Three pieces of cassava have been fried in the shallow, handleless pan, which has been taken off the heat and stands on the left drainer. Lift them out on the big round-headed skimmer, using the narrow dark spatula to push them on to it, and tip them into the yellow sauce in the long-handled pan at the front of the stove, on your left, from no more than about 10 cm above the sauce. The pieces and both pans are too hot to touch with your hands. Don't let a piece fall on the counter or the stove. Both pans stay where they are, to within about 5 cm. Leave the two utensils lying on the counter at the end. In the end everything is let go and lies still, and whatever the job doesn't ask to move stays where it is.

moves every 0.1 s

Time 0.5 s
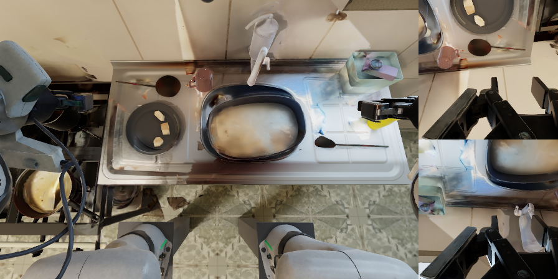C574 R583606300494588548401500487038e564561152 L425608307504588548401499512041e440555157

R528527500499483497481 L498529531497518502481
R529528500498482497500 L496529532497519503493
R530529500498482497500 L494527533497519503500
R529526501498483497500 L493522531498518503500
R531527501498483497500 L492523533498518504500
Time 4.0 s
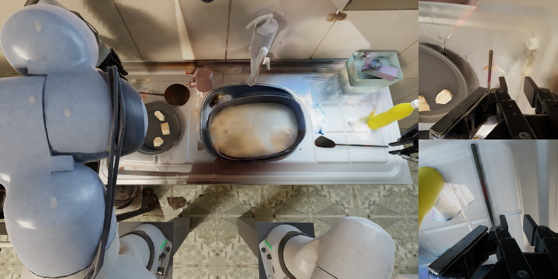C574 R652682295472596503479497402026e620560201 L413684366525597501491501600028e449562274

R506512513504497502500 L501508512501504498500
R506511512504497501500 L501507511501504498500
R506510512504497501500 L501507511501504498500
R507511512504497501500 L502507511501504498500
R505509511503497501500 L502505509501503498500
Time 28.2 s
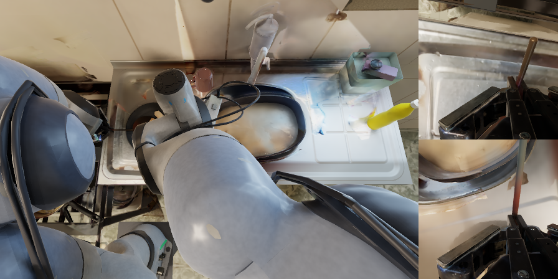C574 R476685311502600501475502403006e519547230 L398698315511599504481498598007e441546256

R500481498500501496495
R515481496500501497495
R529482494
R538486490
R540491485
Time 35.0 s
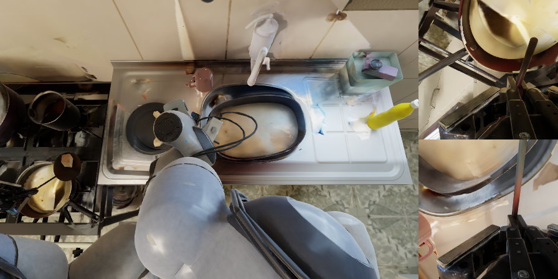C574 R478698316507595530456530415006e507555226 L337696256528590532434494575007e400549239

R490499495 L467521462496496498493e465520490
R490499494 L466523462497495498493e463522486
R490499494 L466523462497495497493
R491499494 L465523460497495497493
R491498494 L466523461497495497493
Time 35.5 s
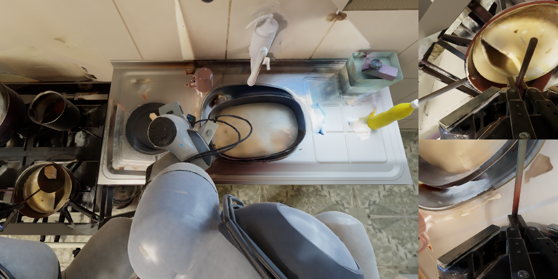C574 R474698315506595530456530415006e506555225 L325699245526591534428494569007e391554235

R491498494 L467524463497496497493e465526481
R491498493 L468525464497495497493e465526477
R491498493 L468524464498495496493
R492498494 L470523465498494496493
R500493498 L469523466498494496493
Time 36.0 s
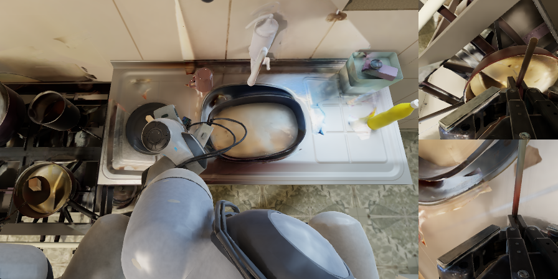C574 R470698312506595531456530415006e505556223 L311703231522591536423494563007e381561228

R507487503 L469524467497494496493e471530475
R510487504 L478522477497496496493e477524476
R511482503 L482521479498496496493
R510479500 L483519479499496496493
R507474497 L486517481498496496493
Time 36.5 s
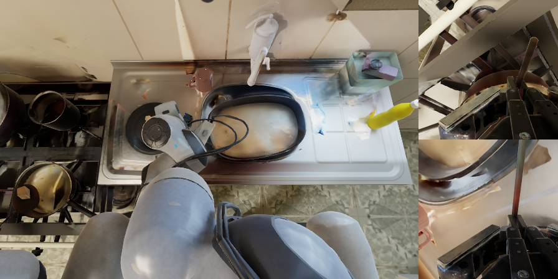C574 R472695316507594532455532417006e505555222 L302706223520591537419494558007e375567222

R505470494 L488517483498497496493
R516473489492495502495 L495509492492498499493e497503491
R529478485486491503495 L502502499486499502493e508489501
R541482482482488504495 L505494505481499505493
R549483481479486506495 L511485510479499507493
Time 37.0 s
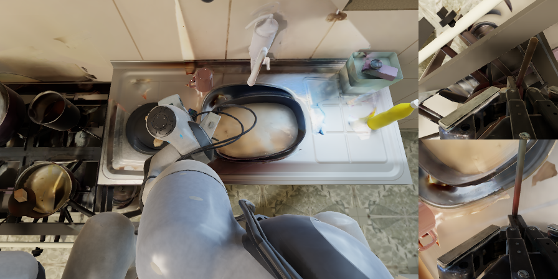C574 R479691316508596526462527412006e511551224 L297707221517595527418498557007e376567223

R547482479478485507495 L517479511478499507493
R543481477478484509495 L521477510477499508493
R539480476479483509495 L522477507477499508493
R537481476480483509495 L521478504477499509493
R524484478485488508495 L520479503478500509493
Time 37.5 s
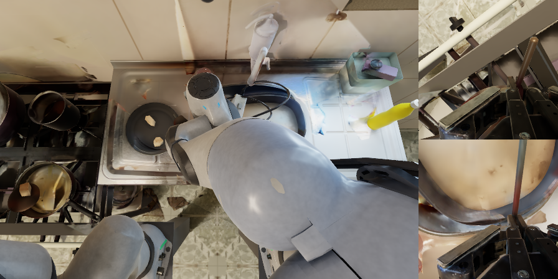C574 R497688314503600504478505403006e527543234 L299697226506600499417505556007e386558234

R510487481490493508495 L518480503478500509493
R499490482494496507495 L517480504478500509493
R494493482496498506495 L515480505478500510493
R494494483496498505495 L513482505480500510493
R496494485497499505495 L512484505483500509493
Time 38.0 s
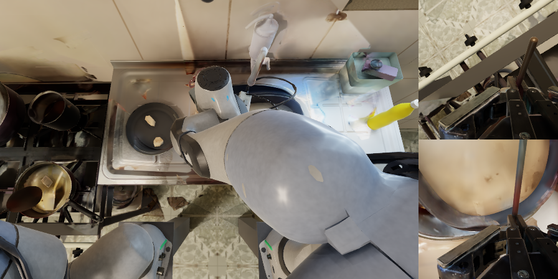C574 R499687312502600499482500402006e532541234 L302688229496596472416511553007e397553244

R497493488497499505495 L511488503486501507493
R497492492498500505495 L508493499490501505493
R498493495499500504495 L507495497491501504493
R499495499 L506496496491501504493e508497503
L506495496491501504493e508498504
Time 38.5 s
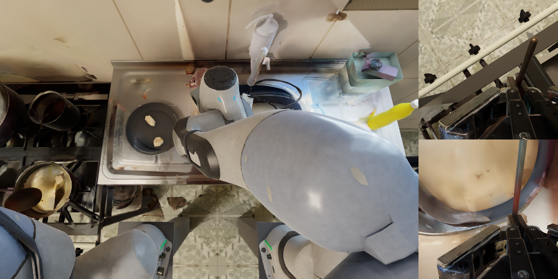C574 R498685309496600497483496402006e536540234 L303684231490592461415512551007e403552250

L507495499491501504493
R500503502 L508494500491501504493
R500504502 L508496500492501503493
R501503502 L507499499494501502493
R501503502 L505502497496501501493
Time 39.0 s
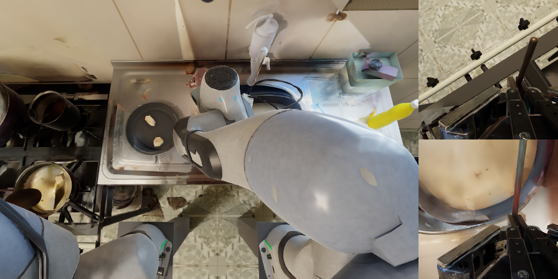C574 R498684309496600497483496402006e537539233 L304682232487588455415513550007e406552252

R502503503 L504503494496501500493
R502503503 L503503493496501500493
R502503503 L502503495
R502503503 L501503498
R501503503 L500502500
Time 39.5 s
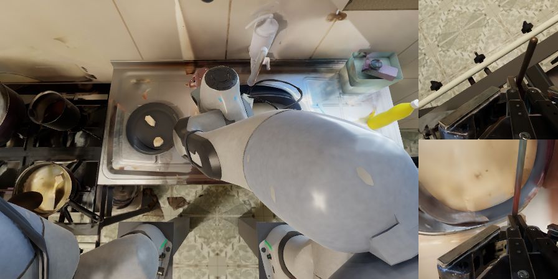C574 R498685309496600497483496402006e537539234 L305682231487587453415514550007e406552252

R500502503 L499502501
R499501503 L499502501
R498499503 L499502502
R498498503 L499501502
R498499503 L499501502
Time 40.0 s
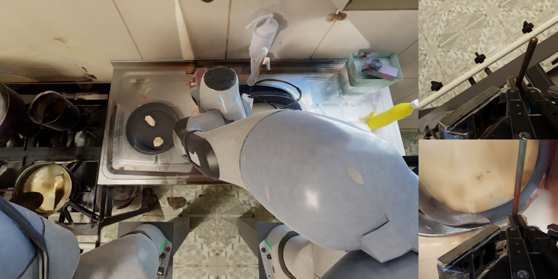C574 R499685309497600497483497402006e536540234 L306682231487587452415515550007e406552252

R499499501 L498500501
L498500500
L498500500
L498500500
L501498508504506500493
L505496516508512499493
L510495523511518498493
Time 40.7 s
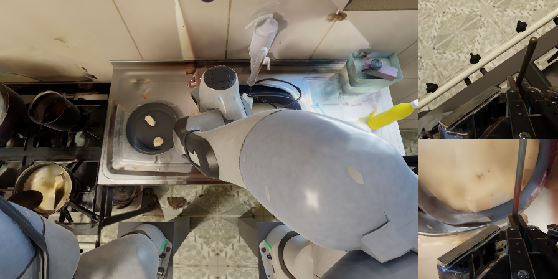C574 R498685310497600497482497402006e536540234 L304683233483587454418513556007e406552252

L518493527513521496493
L523490528515522495493
L525487529516522494493
L525486528517522494493
L524485528517522495493
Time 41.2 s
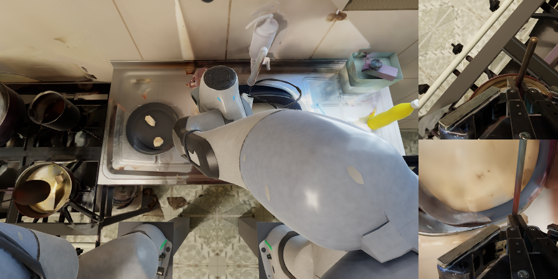C574 R498685310497600497482497402006e536540234 L308682243476593471436508576007e409546244

L528485532516520496493
L534486536515518496493
L534488535513514496493
L536489537511511496493
L537489537510509497493
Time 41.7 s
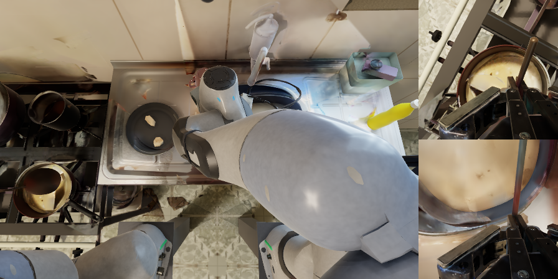C574 R498685310497600497482497402006e536540234 L315680254475596486451500587007e413541236

L538489538509508497493
L531490528507506498493
L532489529507506498493
L534489530507506498493
L537489535508506498493
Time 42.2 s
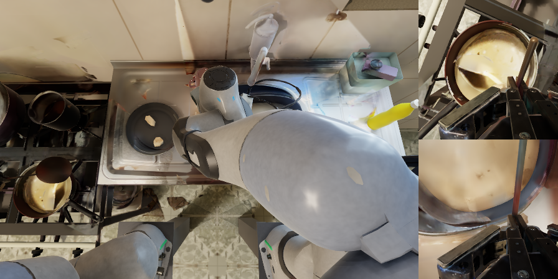C574 R498685309497600497482497402006e536540234 L325679267476597493460496591007e417539233

L531489527507505498493
L532489528507505498493
L533488530507505498493
L537488535508506498493
L531489527507504498493
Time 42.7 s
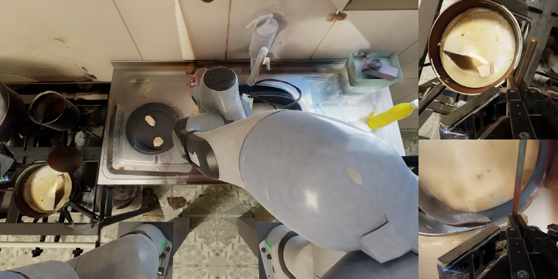C574 R498685309497600497482497402006e536540234 L335678278477597499467493594007e420538231

L532489528507504498493
L533488529507504497493
L537488534508505497493
L531489527507503497493
L533489528507504497493
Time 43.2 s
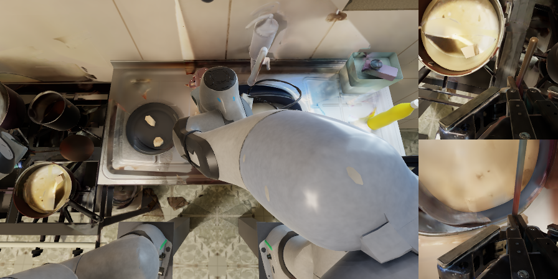C574 R498685309497600497482497402006e536540234 L343676288478597504473489596007e423537231

L533489529507504497493
L537488534508505497493
L530489526507504497493
L532488527507504497493
L532488528507505497493
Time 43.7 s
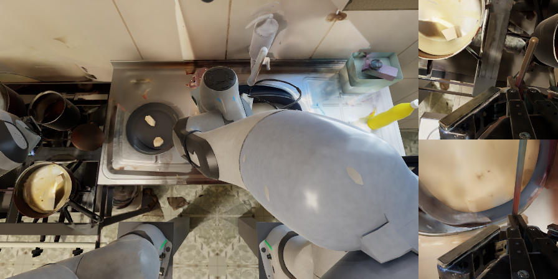C574 R498685309497600497482497402006e536540234 L352675300479597510479485597007e425537231

L536487532507506497493
L530489524506505497493
L531489525505504498493
L532489526505503498493
L536489530505502498493
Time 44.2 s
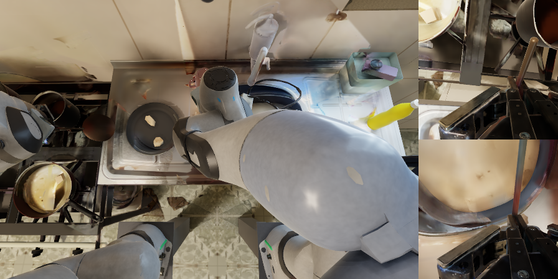C574 R498685309497600497482497402006e536540234 L362675311481597515485482597007e427537233

L540489534504501498493
L541490535503500498493
L539490536
L525490525
L523492525
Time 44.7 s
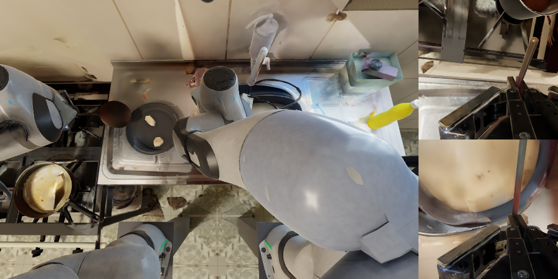C574 R498685309497600497482497402006e536540234 L377673323483597519485479597007e430537235

L523494525
L525495528
L522496525
L515505517
L507512508
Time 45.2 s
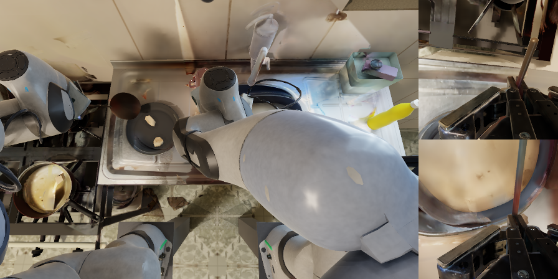C574 R498685309497600497482497402006e536540234 L385672330483597519485478596007e432537236

L501512503
L499513502
L500511503
L501511504
L502507504
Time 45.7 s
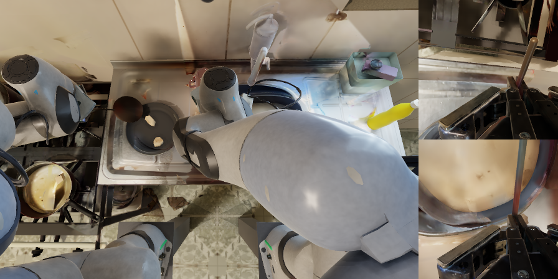C574 R498685309497600497482497402006e536540234 L386678329483597517485480597007e431539241

L503507504
L503506503
L503506503
L503507502
L503507502
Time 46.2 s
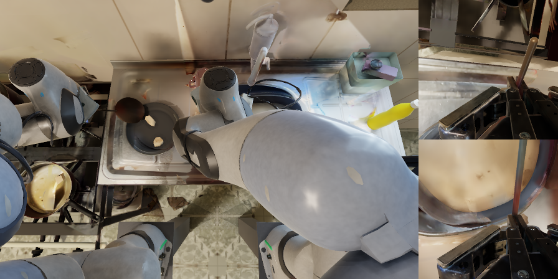C574 R498685309497600497482497402006e536540234 L387681330483597517485480597007e431540243

L503505502
L503503502
L502500502
L502499502
L502498501
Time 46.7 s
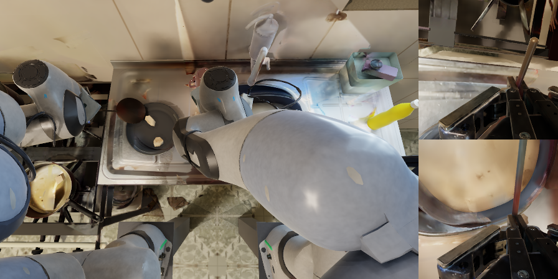C574 R498685309497600497482497402006e536540234 L387682330482597518485480597007e431540245

L501498500
L501499500
hold
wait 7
L505501497
L510502495
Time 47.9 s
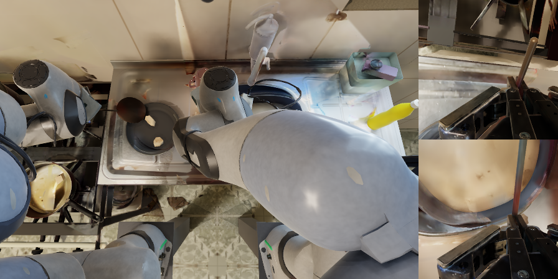C574 R498685309497600497482497402006e536540234 L387682330483597518485479597007e431540245

L514504494
L516505493
L516504492
L515504491
L514502491
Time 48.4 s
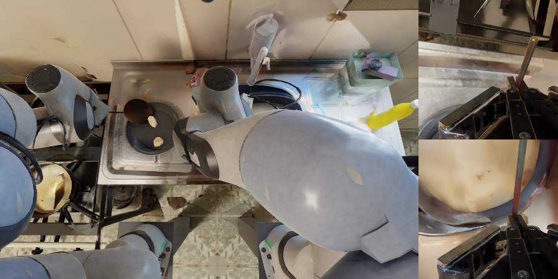C574 R498685309497600497482497402006e536540234 L394685329484597518484479596007e433540245

L513501490
L513499490
L513497490
L513495490
L513494490
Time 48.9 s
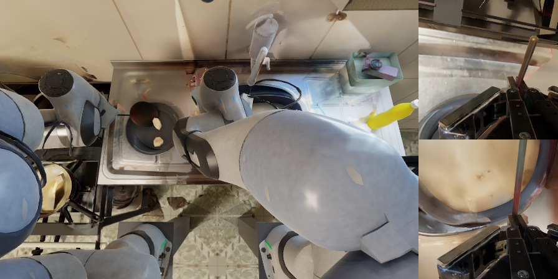C574 R498685309497600497482497402006e536540234 L400686327483597517484480597007e434540245

L509493492
L508493492
L506494493
L507494492
L505495493
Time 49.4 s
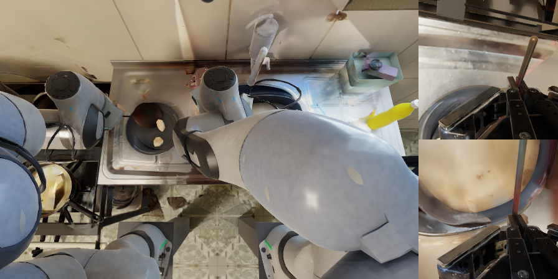C574 R498685309497600497482497402006e536540234 L403686325483597517483480597007e435539243

L500494495
L495494497
L493494498
L494494498
L494495498
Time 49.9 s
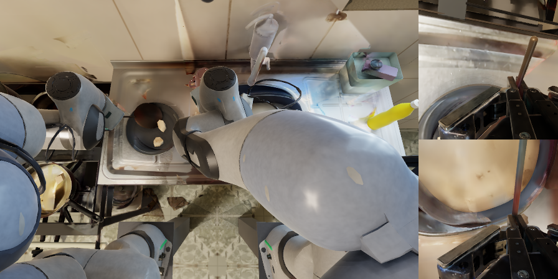C574 R498685309497600497482497402006e536540234 L404686325483597517483480596007e435539243

L495495498
L495495498
L495495498
L495495498500502502493
L497496498
L499497498
L502499498
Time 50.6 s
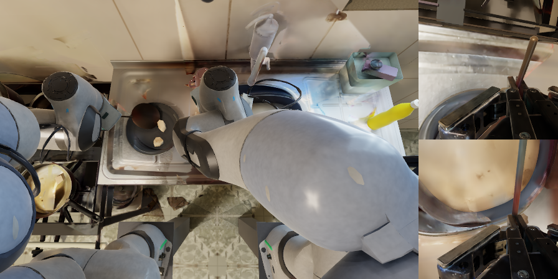C574 R498685309497600497482497402006e536540234 L402685325482597518486479597007e434538241

L503500499
L503501499
hold
hold
hold
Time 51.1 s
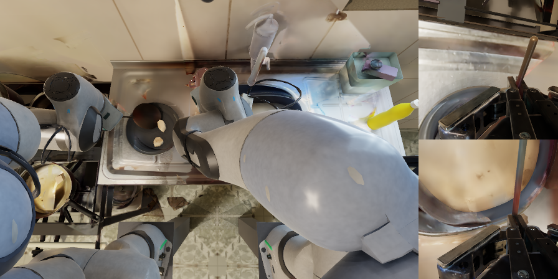C574 R498685309497600497482497402006e536540234 L403685325482597518485479597007e435538241

hold
hold
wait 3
R495502510501498500495 L490488501499500498493
R491503520502495500495 L481476501497500496493
R489503523502495500495 L479473502497500495493
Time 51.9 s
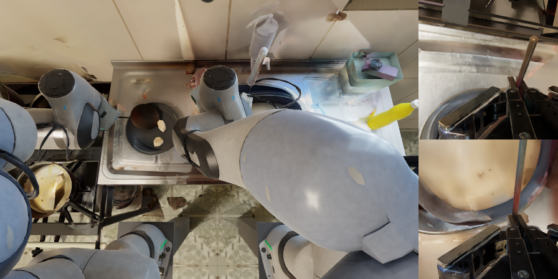C574 R498684310497600498484498401006e535540234 L400683324483597515484482597007e434538240

R485506532503493499495 L479486494495500490493
R483511538503492498495 L482504485492500486493
R485519532502493498495 L483521478489500482493
R487525523501496497495 L483529478488499482493
R491527515500498497495 L485527488491499487493
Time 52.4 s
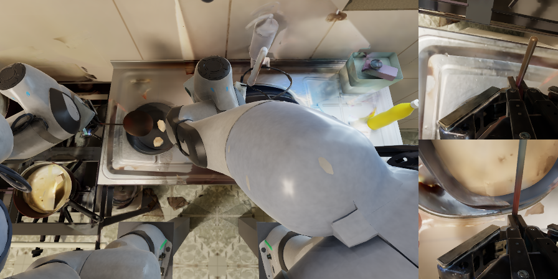C574 R494684318496600501490501400006e532542236 L394682315502600504481497598007e432537237

R492528510500498497495 L490529500495500493493
R491528509 L498531508498500496493
R491527509 L504532510
R491526510 L504531510
R492525511 L500528510
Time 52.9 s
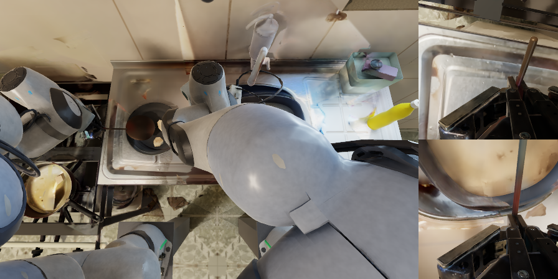C574 R492689317497600500491500400006e527545238 L395689313506600499480502598007e431540243

R494521511 L496522509
R495519511 L495519509
R496516511 L495518509
R496515511 L496519509
R496515511 L497520508
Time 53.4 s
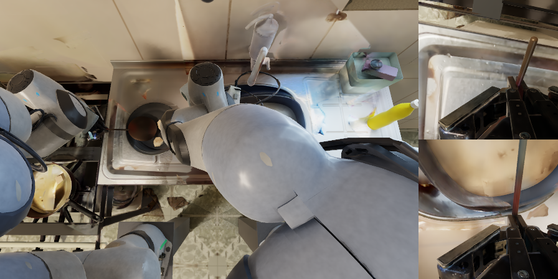C574 R491690318498600500491500400006e525545238 L396692314506600499481502598007e431541247

R496515510 L497521508
R497515509 L496518508
R500513506 L495516508
R501510503 L494513508
R501505501 L494512508
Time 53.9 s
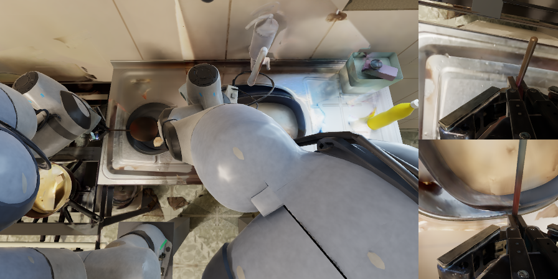C574 R490694320498600502492501400006e521548240 L397694314506600499481502598007e431542249

L494512507
R500496498 L494512507
R500495498 L495511505
R501495497 L496509504
R501495497 L498505503
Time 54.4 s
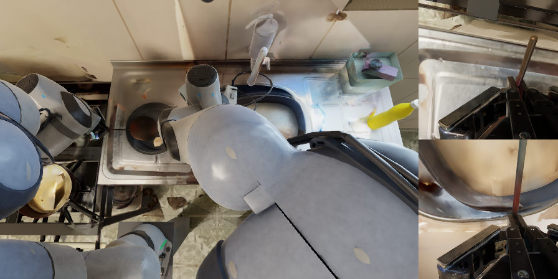C574 R490695321499600502492502400006e520549241 L395697315507600500481501598007e430544251

R501495497 L499502502
R501495497
R501496497 L501498499
R501497497 L500498498
R502498496 L500498498
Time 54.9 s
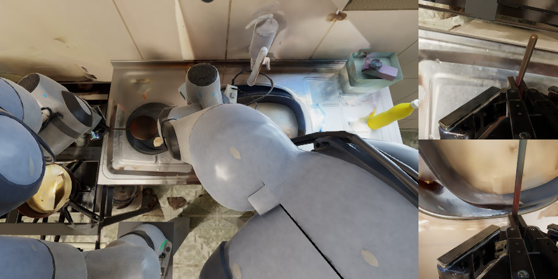C574 R490694321498600502492502400006e521549241 L395698316507600501481501598007e430544252

R503500496 L500498498
R502500497 L500498498
R501500498 L501498498
L501498498
L501498498
L501498498
R497501500 L501500498
R493502500 L501502498
R490503499 L501502498
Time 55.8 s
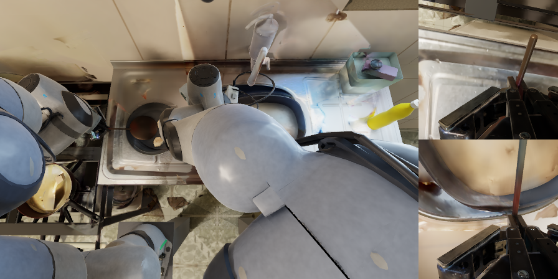C574 R490694320498600501492501400006e522548240 L395698316507600501480501598007e430544252

R486505499 L501501498
R484506499 L501501498
R482507501 L501501498
R485507502 L501501498
R488507504 L501501498
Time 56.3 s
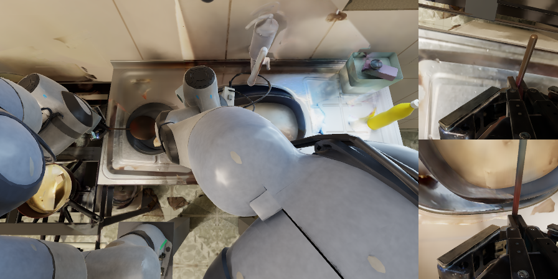C574 R487694319497600501494501400006e521548240 L395698316507600501480501598007e430544252

R489505504 L501501498
R488503504 L501501498
R487502504
R486500503
R486500503
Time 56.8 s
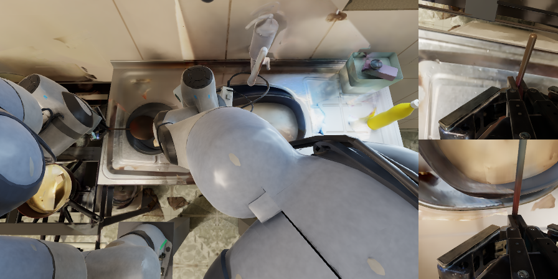C574 R486693319497600502494501400006e521548239 L395698316506600501480500598007e430544252

R485499502
R483499503
R481499503
R482500502
R483501502
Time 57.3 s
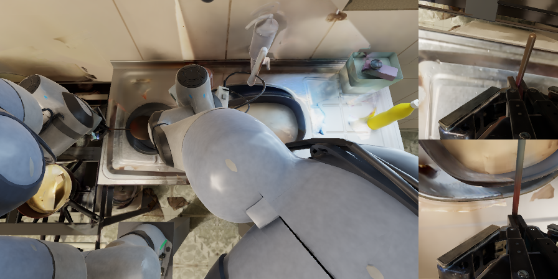C574 R482692319496600502493501400006e521548239 L395698316506600501481500598007e430544252

R486504502499502498495
R487505503499502497495
R489505503499502497495 L499499502
R489504503500502497495 L499499502
R490502504500501497495 L499499502
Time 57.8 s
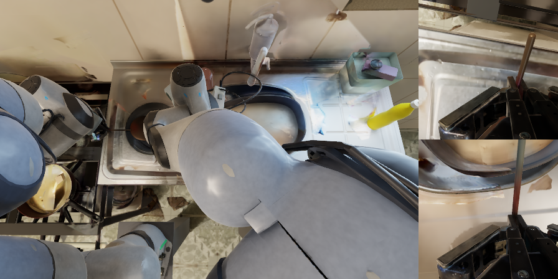C574 R478690318495600501493501400006e520548238 L395698315506600501481501598007e430544252

R491500503500501497495 L499499502
R491496504500501497495 L499499502
R492493504500501496495 L499499502
R494486503500501496495 L499499502
R496480502500501497495 L499499503
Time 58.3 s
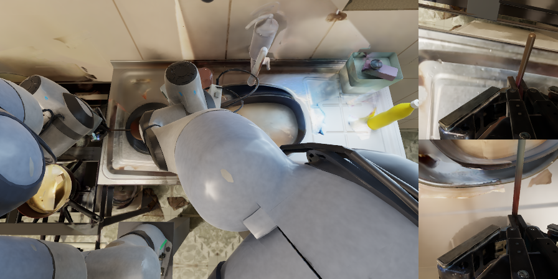C574 R476688319496600502493501400006e520548237 L395698315507600501481501598007e430544252

R509481502 L499499503
R520485502 L499499503
R529490502 L499499503
R525495499 L499499502
R522499498
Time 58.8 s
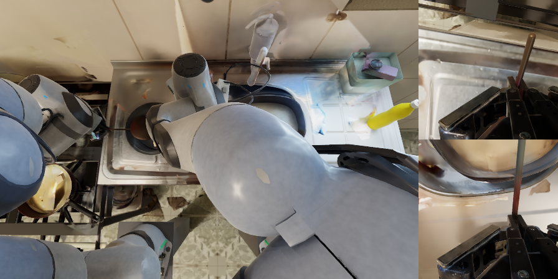C574 R483683320496600502491501400006e525545236 L395698316507600501481501598007e430544252

R518501498
R516502500
R515502502
R514501503
R512501504
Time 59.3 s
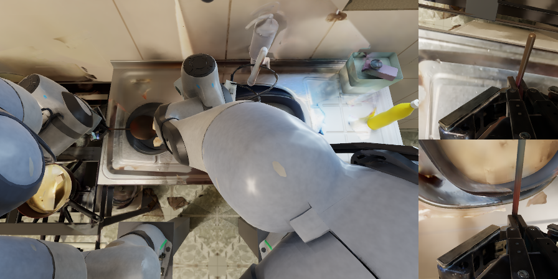C574 R488685319497600500491500400006e527544237 L395698316507600501481501598007e430544252

R512500504
R511500504
R510500504
R507499504
R504499504
